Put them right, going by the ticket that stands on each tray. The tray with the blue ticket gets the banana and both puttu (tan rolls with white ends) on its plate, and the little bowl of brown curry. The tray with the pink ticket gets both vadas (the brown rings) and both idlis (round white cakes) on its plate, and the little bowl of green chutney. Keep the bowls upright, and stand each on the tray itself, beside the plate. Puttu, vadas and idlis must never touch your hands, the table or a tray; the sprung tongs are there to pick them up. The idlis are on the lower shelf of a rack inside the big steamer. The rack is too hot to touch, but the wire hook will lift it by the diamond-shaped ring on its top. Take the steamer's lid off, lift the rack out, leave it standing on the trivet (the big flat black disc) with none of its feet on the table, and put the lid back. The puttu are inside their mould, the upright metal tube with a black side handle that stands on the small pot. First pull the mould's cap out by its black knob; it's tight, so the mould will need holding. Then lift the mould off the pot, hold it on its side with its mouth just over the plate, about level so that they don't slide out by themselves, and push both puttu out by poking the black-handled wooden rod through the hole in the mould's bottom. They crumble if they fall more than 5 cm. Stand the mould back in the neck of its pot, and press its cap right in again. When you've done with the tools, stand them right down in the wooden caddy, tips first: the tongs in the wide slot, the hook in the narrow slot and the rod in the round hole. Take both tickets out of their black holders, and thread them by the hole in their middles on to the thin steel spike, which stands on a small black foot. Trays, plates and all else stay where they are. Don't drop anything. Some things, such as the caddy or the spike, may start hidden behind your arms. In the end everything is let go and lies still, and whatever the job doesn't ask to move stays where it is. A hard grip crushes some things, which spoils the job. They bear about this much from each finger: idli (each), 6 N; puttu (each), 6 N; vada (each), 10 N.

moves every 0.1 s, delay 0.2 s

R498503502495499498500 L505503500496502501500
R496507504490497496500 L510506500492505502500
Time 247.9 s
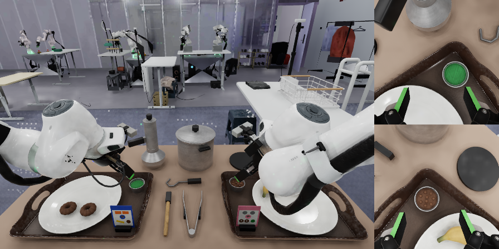C525 R548616393477583551580486559089e595505273 L440617398516588546582514444089e392503280

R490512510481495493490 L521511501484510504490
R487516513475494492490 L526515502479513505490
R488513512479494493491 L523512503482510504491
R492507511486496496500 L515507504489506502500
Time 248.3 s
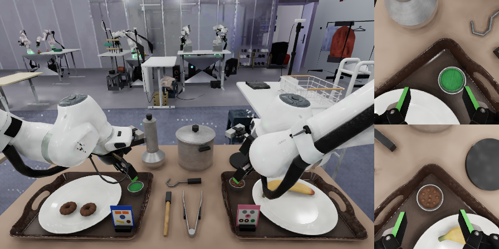C525 R545622394483595527575494566078e593505280 L446622397515596525573506432079e395504286

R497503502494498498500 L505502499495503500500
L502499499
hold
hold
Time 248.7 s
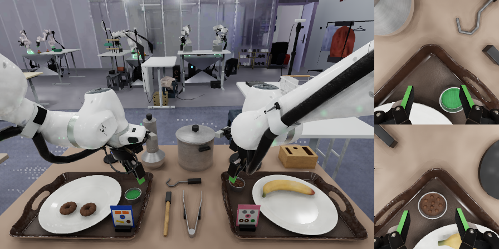C525 R543623397486598515572500569078e589507291 L450623398515598514569500428077e398505294

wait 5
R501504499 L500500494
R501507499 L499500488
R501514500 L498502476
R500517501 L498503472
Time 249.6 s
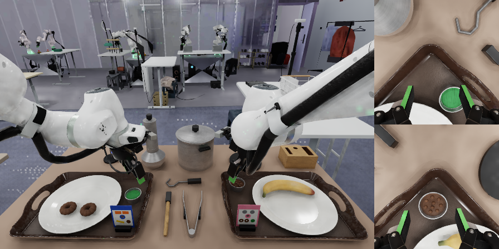C525 R544624397486598515572500569078e589507291 L450624396515598513569499428077e398504292

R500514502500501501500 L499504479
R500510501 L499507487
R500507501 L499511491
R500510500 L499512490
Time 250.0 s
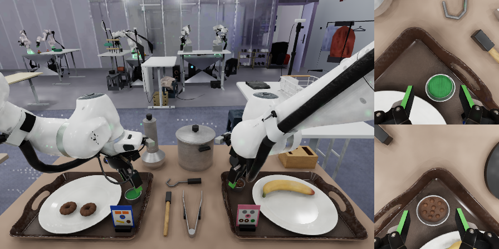C525 R544630397485598515573501569078e588508294 L450625387515598513569499428077e395504287

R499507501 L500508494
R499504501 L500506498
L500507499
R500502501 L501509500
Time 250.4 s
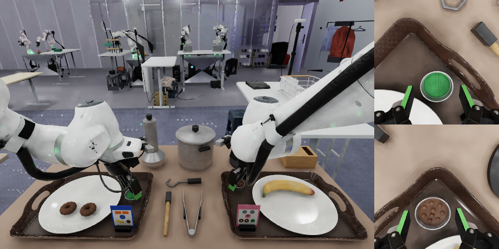C525 R544632397485598515573501569078e588508295 L449629384515598513569499428077e396504287

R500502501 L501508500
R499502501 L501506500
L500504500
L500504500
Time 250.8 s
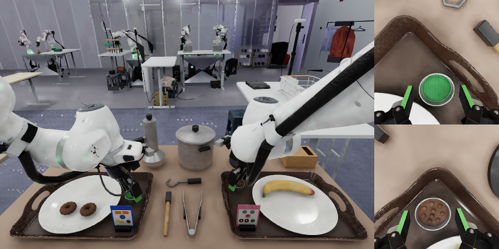C525 R544633397485598515573501569078e588508295 L449632384515598513569499428077e396504289

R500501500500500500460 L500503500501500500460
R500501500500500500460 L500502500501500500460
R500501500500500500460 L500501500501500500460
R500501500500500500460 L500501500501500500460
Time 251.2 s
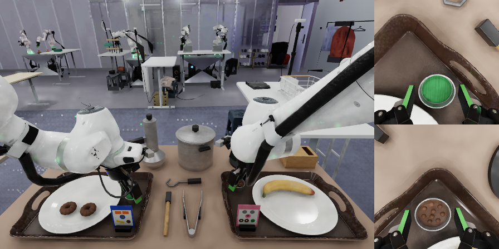C525 R544633397485598515573501569064e587508295 L449633384515598514569500428065e397504289

R500501500500500500460 L500501500501500500460
R500501500500500500460 L500501499500500501460
R500501500500500500460 L500501499500500501460
hold
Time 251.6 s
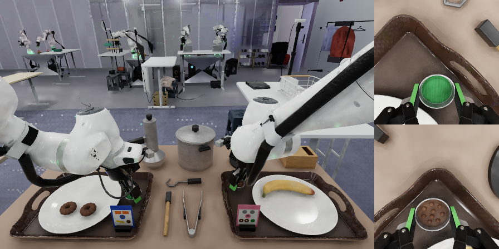C525 R544633397485598515573501569058e587508295 L450633385515598515569500428059e397504289

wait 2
R500496500 L500496500
R500491500 L500490500
R495477500500498500490 L493478501500499500490
R491465499500496500490 L486466504501497499490
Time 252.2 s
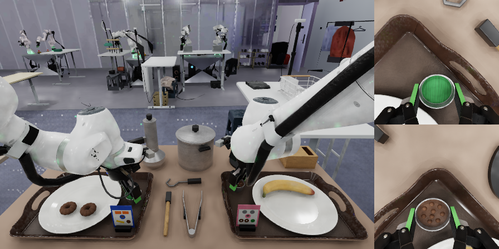C525 R544633397485598515573501569058e588508294 L450633384514598514569500428059e396504287

R476459498500492499490 L466462505500493500490
R465462498499488499490 L453464507500490500490
R449471500499486500490 L442466509500488500490
R444477502499486500490 L440467509501487500490
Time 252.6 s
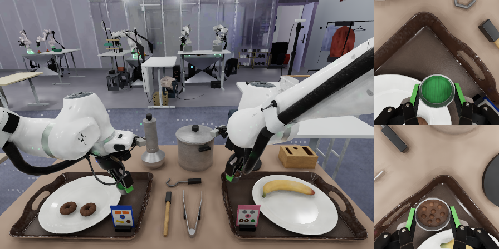C525 R534618396484598514564500577058e587507291 L437619386513598515576500435059e390503278

R438486501500487500490 L439467508500487501490
R436489500500488499490 L439466509500487500490
R436492501500488499490 L439465510500488500490
R436495502500488499490 L439466510501488500490
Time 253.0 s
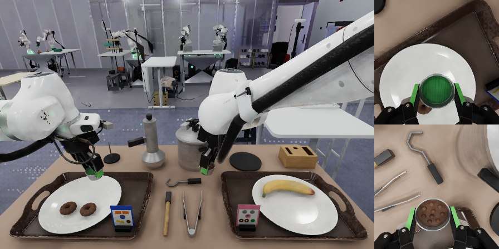C525 R508612396480598510547500588058e581510298 L412607390510598518588500452059e386504268

R435499503500490499490 L444469508500488500490
R435501502500491499490 L447470508500489500490
R435505503500494499490 L462478506500492501490
R436508503500497499490 L476485505500495501490
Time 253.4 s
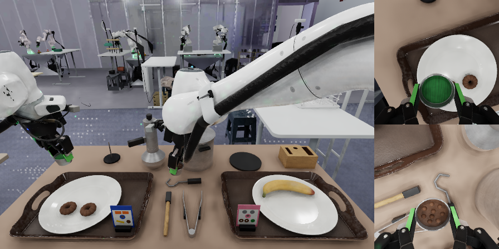C525 R480613396479598506531500595058e570518308 L388594394507598519595500468059e385505265

R442518503 L492494502
R447524502 L496496502
R464529503 L499497501
R477530504 L499497501
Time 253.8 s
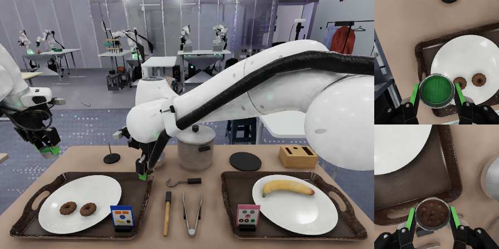C525 R455621396479598505528501596058e557530318 L382591395505598519596500472059e385505265

R493522503 L499497501
R498516502 L499497501
R501505501 L499497500
R501502501
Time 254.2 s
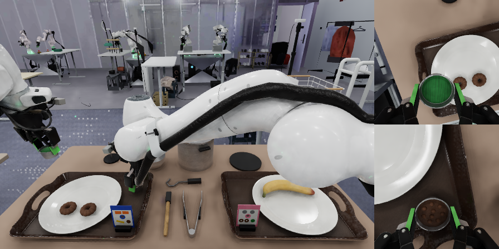C525 R449633397479598505529501596058e551539322 L382591395505598519596501472059e385505265

R501502501501500500516
R501503501501500500516
R502503500500500499516
R502500500500500499510
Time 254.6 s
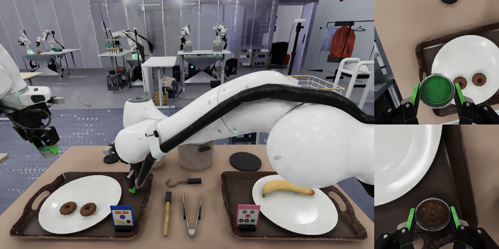C525 R449634397479598505529501596064e550539322 L382591395505598520596501472059e385505265

R501495501
R501496501
hold
hold
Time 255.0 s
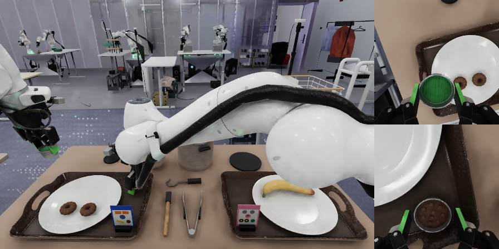C525 R449634397479598505529501596074e550539322 L381591395505598520596501472059e385505265

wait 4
R500495500
R500489500
R506479499 L509500501500502500490
R512473498500502500500 L517500501501505499490
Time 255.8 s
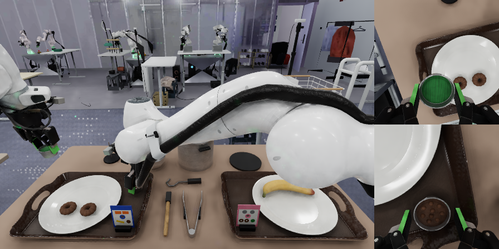C525 R449632398480598506529501596074e551538321 L381590395505598520596501472059e384505265

R531474497499507500500 L535501501500509499490
R545479496498510499500 L547502501500512499490
R559485496499512499500 L561503501500512500490
R561486495499514500500 L564503503501512500490
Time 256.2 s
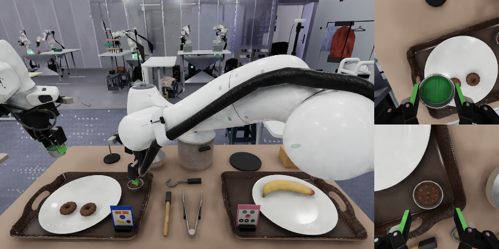C525 R461622397482598506537501593074e558530317 L394591395508598519592500460059e384505265

R564489493499514500500 L565503504501511500490
R564488494499514499500 L565503504500510499490
R563488495499514499500 L565504503499510499490
R562488494499514500500 L565505503500510499490
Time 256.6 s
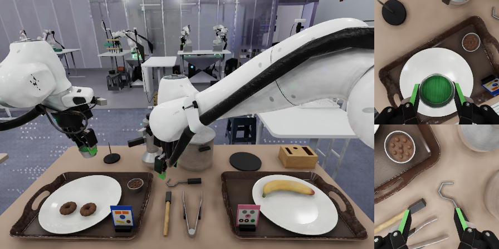C525 R487616396485599508556501583074e571517307 L422592395511598518584501445059e386504270

R563488494500514500500 L565505504500509500490
R564487495500514500500 L566506504500508500490
R563488494500514500500 L567506504500509499490
R563488495499514500500 L567507504500509499490
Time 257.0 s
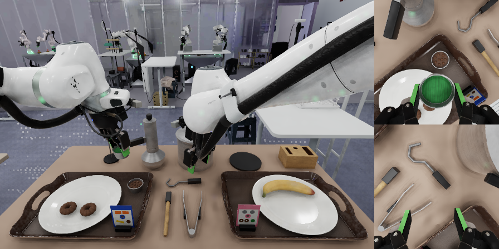C525 R513610395488599511572501569074e582509295 L449593395513598516575501434059e392503279

R563488495500514499500 L566508503500509499490
R562487495500514499500 L567509504499509500490
R562488495500514500500 L566510504499509500490
R563489494500514500500 L565511504500509500490
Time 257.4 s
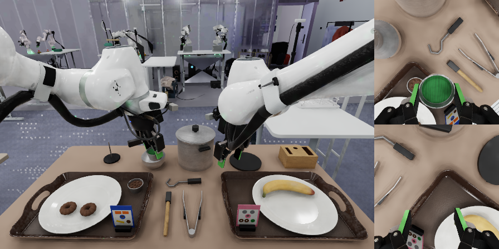C525 R540604394492599512585501552074e591506283 L477597395516598514564500423059e401505291

R564488495501514500500 L565512504500509500490
R563488495501514499500 L565513504500509500490
R562488495500513499500 L564516505499510500490
R562488495500513500500 L564518504499510500490
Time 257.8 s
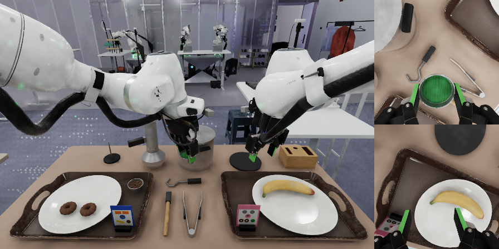C525 R567599392495599515595500532074e597505273 L505602396518598512553500415059e413511304

R562488496501514500500 L562523503500511500490
R562488495501514500500 L561527504500512500490
R557490495501513499500 L552535503499512499490
R553490496501512500500 L545540504499512499490
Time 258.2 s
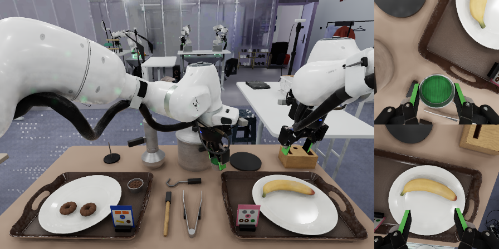C525 R593593391498599516599500512074e601505266 L531611396519598509538501407059e427522316

R535492497501508500500 L528542504500509500490
R522495498500505500500 L519539503500506500490
R507499499 L507528501500503499490
R503500499 L502520502
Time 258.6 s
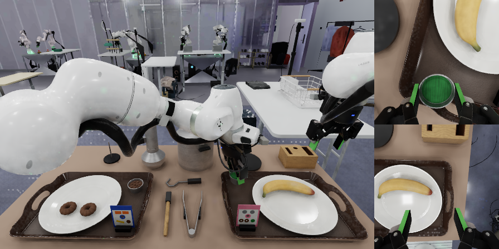C525 R610590390500598517600500498074e602505263 L544628396520598505525500403059e437534324

L499510501
L500506500
L500503500499500500516
L500503500499500500516
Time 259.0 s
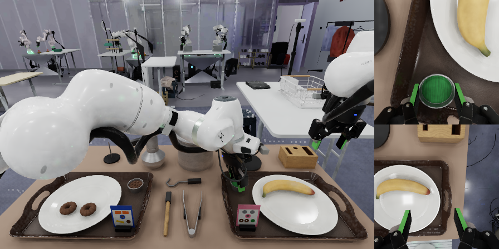C525 R611590390501599517600500498074e602506263 L544633397521598505524500403059e438537326

L500503500499500500516
L501503501500500499510
L501502501
L500502500
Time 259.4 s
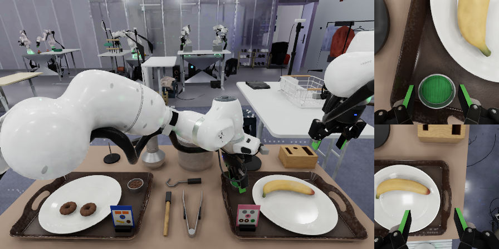C525 R610590390501599517600500498074e602506263 L544633397521598505524500403075e439537326

hold
hold
hold
hold
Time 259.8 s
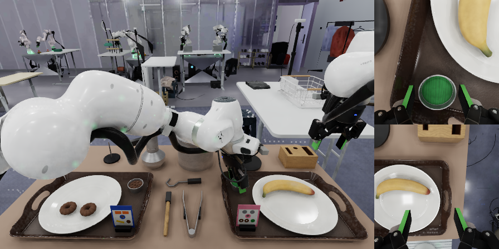C525 R610590390501599517600500498074e602505263 L545634397521598505524500403075e438537326

R498502501500503502500 L500495500
R497504501500507504500 L500490500
R494510502498515508500 L500481500
R492513502497522511500 L500477499
R489516503495526513500 L500480500
R489515503495527514500 L499487499
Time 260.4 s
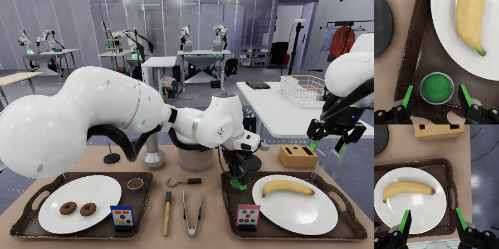C525 R608594390494599515597510477074e601505265 L545627397522598505524500403075e438535325

R488515503494527514492 L500496500
R489515503493528513492
R488516503491527513490
R488516503490527513500
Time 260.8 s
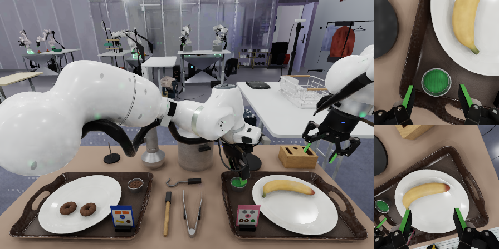C525 R604600390480597512575523438066e601505271 L545624397521598505524500403075e437534324

R490516503489527513494
R489514503488526512500
R488515503487526512500
R489515504486526511500
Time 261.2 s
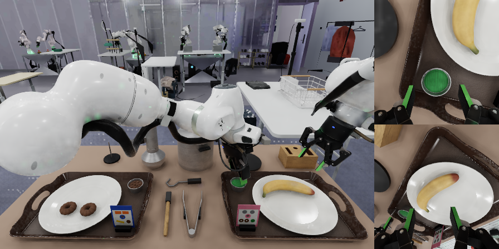C525 R599607391466594508540522411059e601505277 L545624397521598505524500403075e437534324

R490514503486524510500
R490512503487521510500
R493508503491515507500
R496505502494509504500
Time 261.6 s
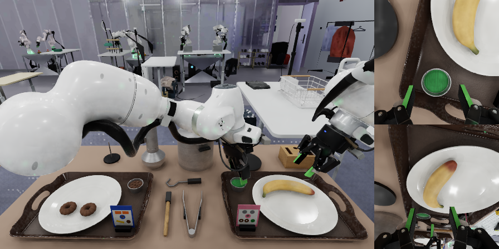C525 R595613392453588504503506400059e601506283 L545624397521598505524500403075e437534325

R498500502497504502500
R498499501
hold
hold
